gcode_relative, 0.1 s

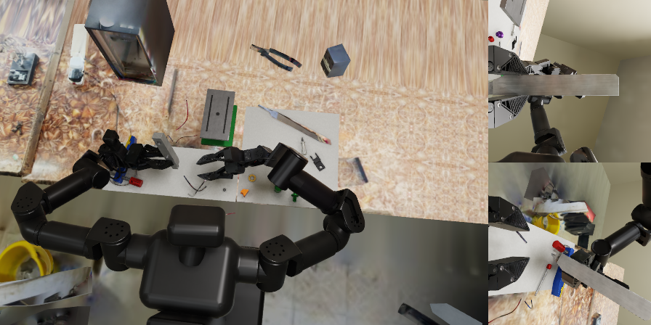R 305 45 155, -17 86 -48, 97 24 8, 37. L 320 150 190, -2 -96 27, -96 9 28, 26. Camera -20 -146 1445, 28 3 -96, 13 -99 0

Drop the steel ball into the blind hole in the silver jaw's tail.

T1 G91 G1 X-0.9 Y-3.8 Z-4.1 A-2.4 B-1.2 C1.1 S37.4
T2 G91 G1 X0.0 Y0.0 Z0.0 A0.0 B0.0 C0.0 S0.0
